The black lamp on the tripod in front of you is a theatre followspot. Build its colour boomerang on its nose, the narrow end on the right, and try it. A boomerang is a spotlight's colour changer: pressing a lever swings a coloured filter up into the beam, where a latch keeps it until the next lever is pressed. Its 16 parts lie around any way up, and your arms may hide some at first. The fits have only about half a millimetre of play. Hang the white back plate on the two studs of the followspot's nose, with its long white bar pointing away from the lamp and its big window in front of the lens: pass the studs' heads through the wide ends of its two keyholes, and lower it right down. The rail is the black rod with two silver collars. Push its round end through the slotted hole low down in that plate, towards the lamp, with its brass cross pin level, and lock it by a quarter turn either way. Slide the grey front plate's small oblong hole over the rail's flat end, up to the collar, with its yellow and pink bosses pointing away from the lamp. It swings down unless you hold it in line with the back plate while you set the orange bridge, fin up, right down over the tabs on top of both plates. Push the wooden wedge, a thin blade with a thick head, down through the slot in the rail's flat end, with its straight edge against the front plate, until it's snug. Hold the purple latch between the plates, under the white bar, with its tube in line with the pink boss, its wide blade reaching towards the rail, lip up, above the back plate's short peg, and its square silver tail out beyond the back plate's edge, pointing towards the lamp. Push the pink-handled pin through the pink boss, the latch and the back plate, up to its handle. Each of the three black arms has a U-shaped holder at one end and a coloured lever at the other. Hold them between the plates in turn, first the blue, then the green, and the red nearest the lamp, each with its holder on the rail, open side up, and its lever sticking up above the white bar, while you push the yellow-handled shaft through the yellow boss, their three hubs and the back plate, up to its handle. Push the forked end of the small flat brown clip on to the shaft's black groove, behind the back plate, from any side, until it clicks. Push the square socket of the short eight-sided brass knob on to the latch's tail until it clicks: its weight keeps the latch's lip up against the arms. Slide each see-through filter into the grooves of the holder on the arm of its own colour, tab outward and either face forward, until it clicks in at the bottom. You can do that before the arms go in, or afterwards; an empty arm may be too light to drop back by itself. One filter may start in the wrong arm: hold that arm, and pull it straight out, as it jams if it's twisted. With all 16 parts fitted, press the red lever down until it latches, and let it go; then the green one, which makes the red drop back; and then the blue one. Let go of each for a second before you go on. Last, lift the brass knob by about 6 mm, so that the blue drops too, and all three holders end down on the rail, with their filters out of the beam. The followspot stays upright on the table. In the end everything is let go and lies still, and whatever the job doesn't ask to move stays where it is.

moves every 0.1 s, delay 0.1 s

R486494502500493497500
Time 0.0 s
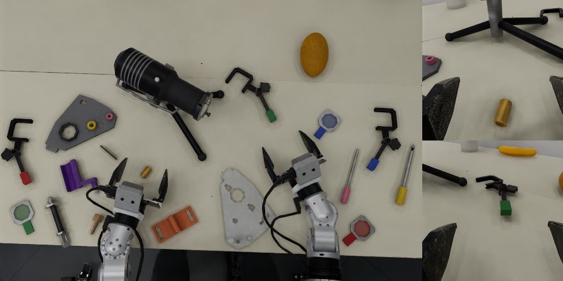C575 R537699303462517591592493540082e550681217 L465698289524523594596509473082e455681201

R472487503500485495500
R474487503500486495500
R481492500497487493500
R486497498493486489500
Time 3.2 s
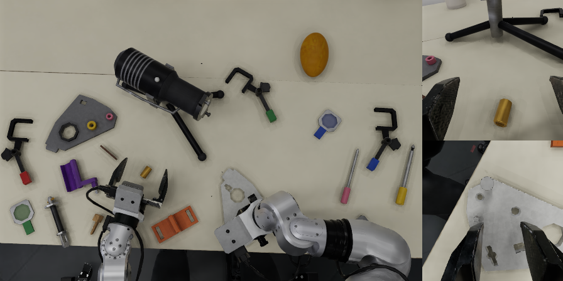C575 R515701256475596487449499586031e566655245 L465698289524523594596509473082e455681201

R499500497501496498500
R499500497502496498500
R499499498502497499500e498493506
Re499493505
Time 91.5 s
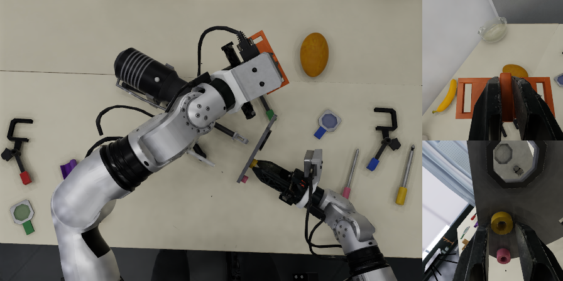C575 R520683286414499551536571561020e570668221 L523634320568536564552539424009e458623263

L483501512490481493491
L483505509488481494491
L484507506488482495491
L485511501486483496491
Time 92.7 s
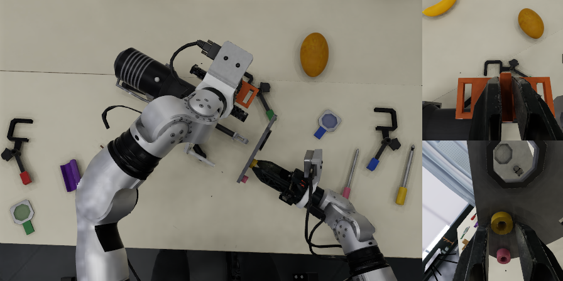C575 R520683286414499551536571561020e570668221 L510652319536567565585505448009e463629265

L502498495498499499491e505506501
L503498495498499499491e506508502
L502496496499499499491
L498493499500498500491
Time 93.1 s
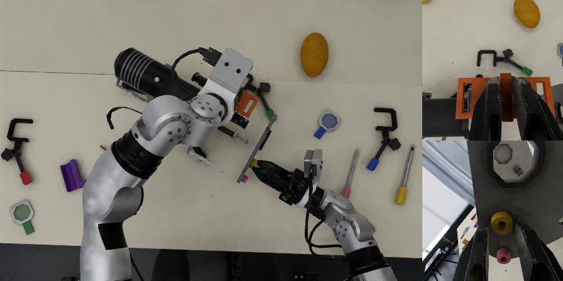C575 R520683286414499551536571561020e570668221 L510655317536571560585502448009e464632265

L500494498
L503493498
L503492500e504501500
L503490501e504500500
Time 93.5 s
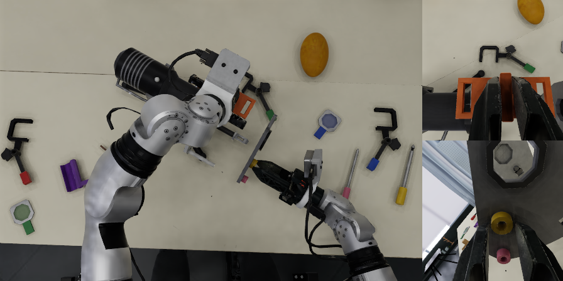C575 R520683286414499551536571561020e570668221 L509656316534573559586501449009e464633265

L502490502
L499493503
L501495501
L501496501
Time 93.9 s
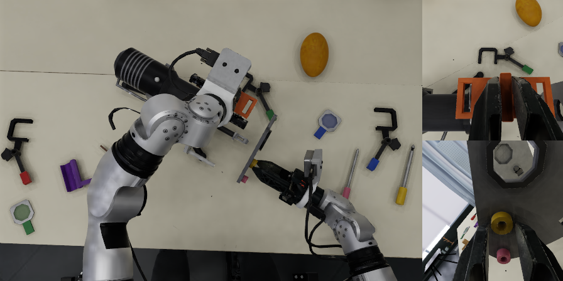C575 R520683286414499551536571561020e570668221 L509655316535572560586501449009e464633265

L501497501
L501498500
hold
hold
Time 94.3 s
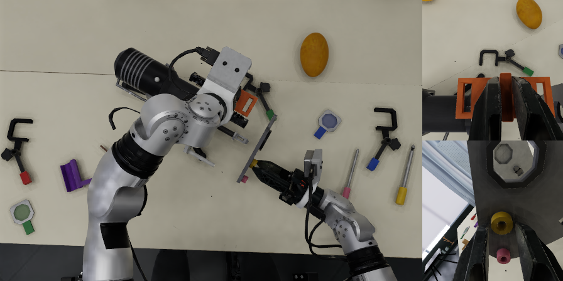C575 R520683286414499551536571561020e570668221 L509654316534571561586502449009e465633265

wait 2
R496501502
R493501503
R490501504
R490502504
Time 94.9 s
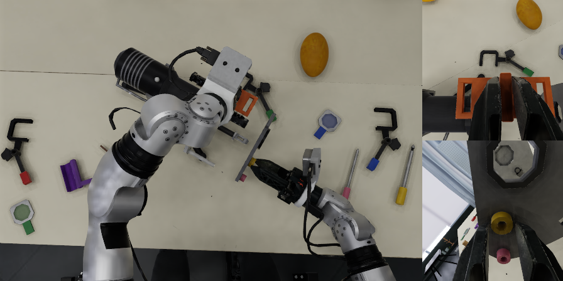C575 R519683287414499551535571561020e569668222 L510654316534571562586502449010e465633265

R493502503
R493503502
R493504502
R493503503
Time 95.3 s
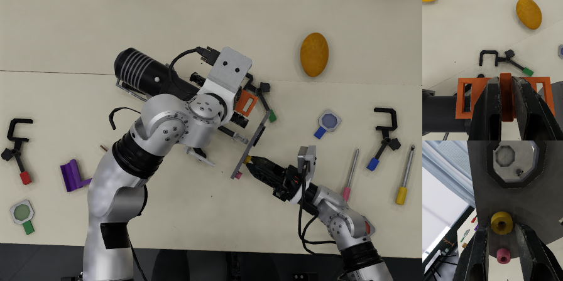C575 R516683288414498551535571561020e568669223 L510654316535571561586502449010e465633265

R493503503
R492503503
R491503502
R493502501
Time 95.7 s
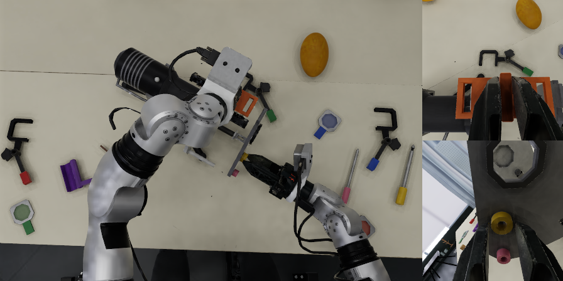C575 R515683289414499552536571561020e567669224 L510654316535571561586502449010e465633265

R497502501
R498502500
R498502500
R498502500
R498502500
hold
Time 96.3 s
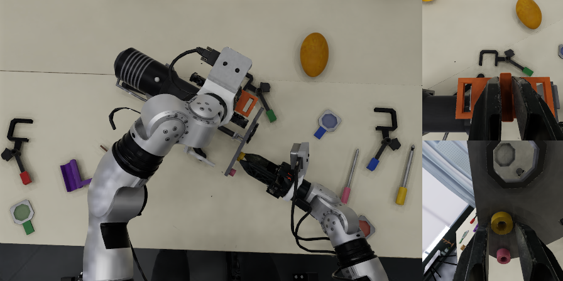C575 R514683289414499551536571561020e567670225 L510654316535571561586502449010e465633265

hold
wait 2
R497499502
R494499503
R495500503
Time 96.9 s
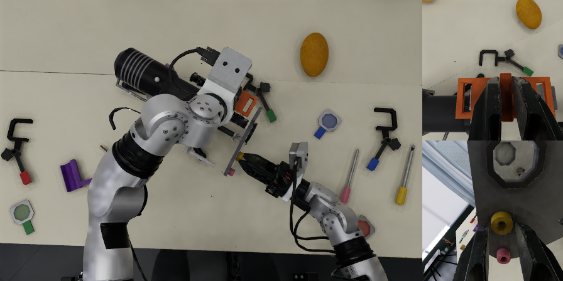C575 R513683290414499551536570561020e566670225 L510654316535571561586502449010e465633265

R495501503
R494501504
R494501503
R495501503500501500490
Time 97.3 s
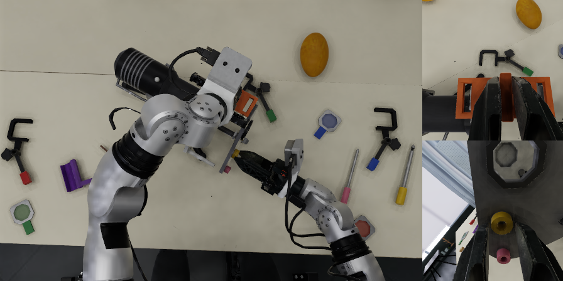C575 R511683291414499551535570561020e565671227 L510654316535571561586502449010e465633265

R494501503
R495500503
R497500503
hold
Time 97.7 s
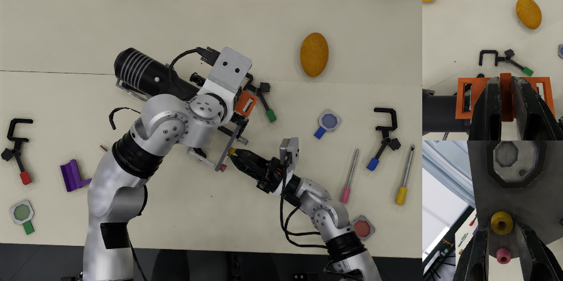C575 R509683292414499551536571561020e564671227 L510654316535571561586502449010e465633265

hold
hold
hold
R500499500500500501508
hold
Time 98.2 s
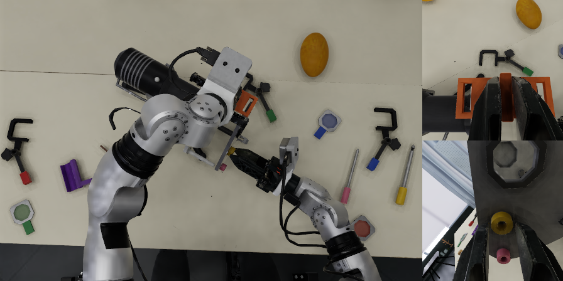C575 R509683292414499551536571561020e564671228 L510654316535571561586502449010e465633265

hold
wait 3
L500503500498500497491
L500506500497500495491
L500507501497500493491
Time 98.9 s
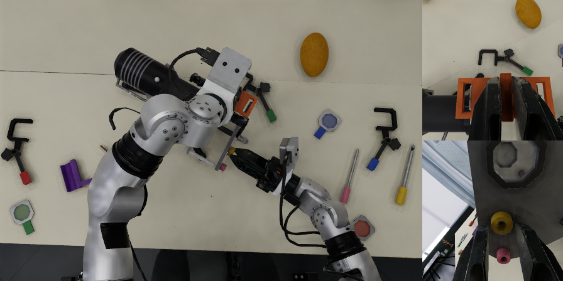C575 R509683292414499551536571561020e564671228 L510655316536572560586500449009e464633265

L498504502498499494491
L499501502500499497491
L498499503
L498499502
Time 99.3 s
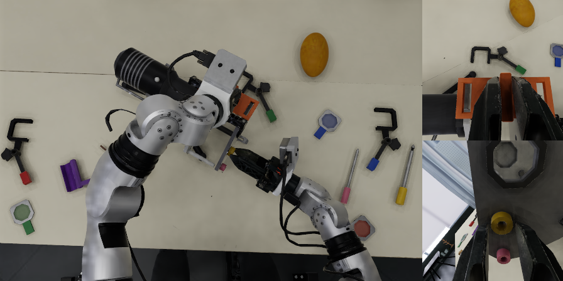C575 R509683292414499551536571561020e564671228 L510657315540572557585493449010e463635265

L498499502
L498499502
L498499502
L498499502
L499499502
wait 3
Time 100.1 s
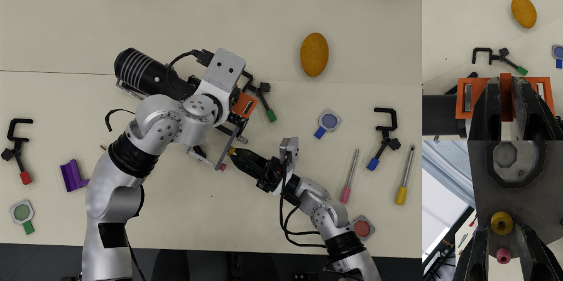C575 R509683292414499551536571561020e564671228 L510657316539571558586494449010e463635265

hold
L500502500
L500504500
L501506500502501502491
L501507499503500505491
L501508499503500505491
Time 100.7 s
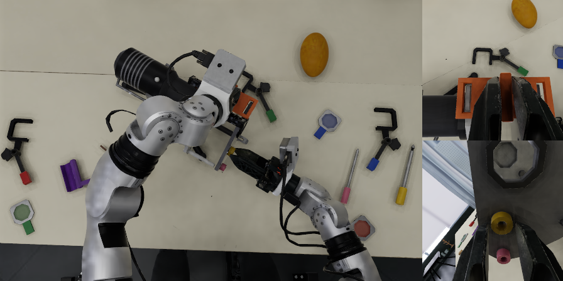C575 R509683292414499551536571561020e564671228 L510657316539571559586494449010e463636265

L501508499502500504491
L501508499
L501508500e505509500
L501507499e505508500
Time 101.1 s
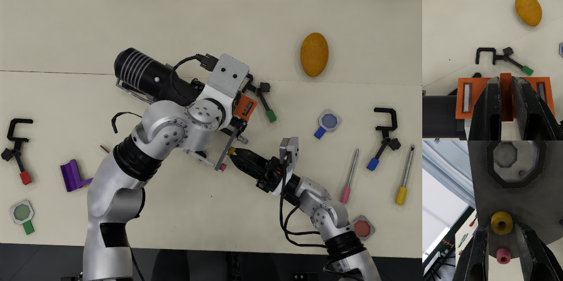C575 R509683292414499551535571561020e564672228 L510660316536571561586500449010e463638265

L500503499
L500503499
L500503499
L500503499
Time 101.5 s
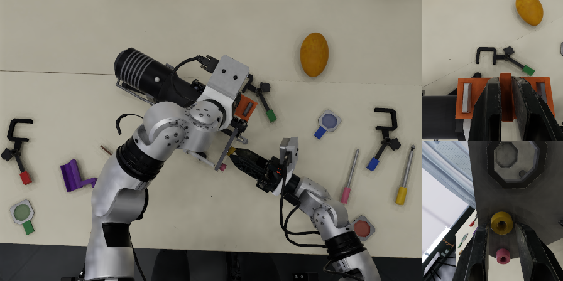C575 R509683292414498551535571561020e564672228 L510660316536570561586500449009e464639265

L500503499
L500503499
L500502499
L500502499
